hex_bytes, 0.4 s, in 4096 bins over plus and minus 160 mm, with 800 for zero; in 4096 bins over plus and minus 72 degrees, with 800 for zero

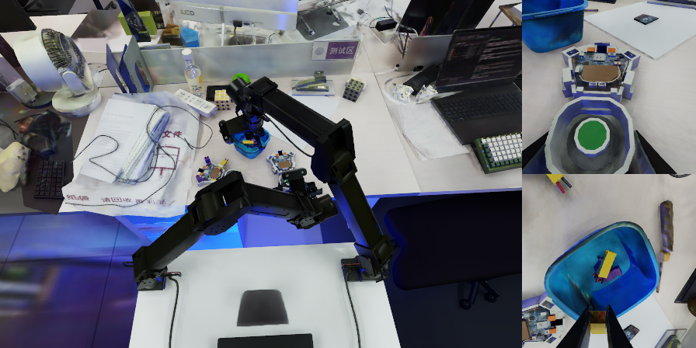R -45 726 596, -9 96 28, -31 -29 91, 13. L 77 813 455, -19 43 88, 98 0 21, 62. Camera 830, -2 85 52, 100 2 0

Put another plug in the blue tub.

7B284DA5378E87482CFFF7FC8037FD800800800C3D
